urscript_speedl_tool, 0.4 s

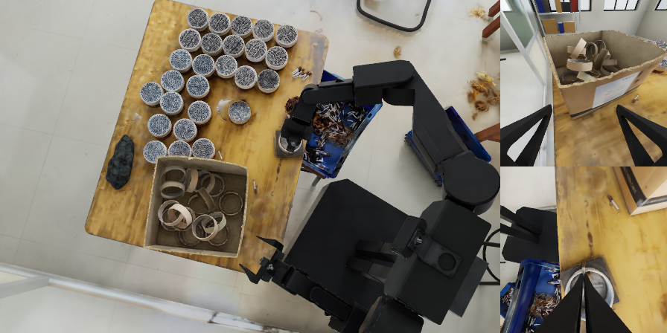R 146 1349 293, -17 85 -50, -94 2 35, 2. L 5 1276 -66, -79 37 49, 53 1 85, 99. Camera 1413, 0 99 16, 100 0 0

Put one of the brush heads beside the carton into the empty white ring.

speedl(in_tool([-0.067, -0.007, -0.008, -0.01, -0.03, 0.06]), a=5) # right
rq_move(255) # right
speedl(in_tool([0.000, 0.000, 0.000, 0.00, 0.00, 0.00]), a=5) # left
rq_move(2) # left
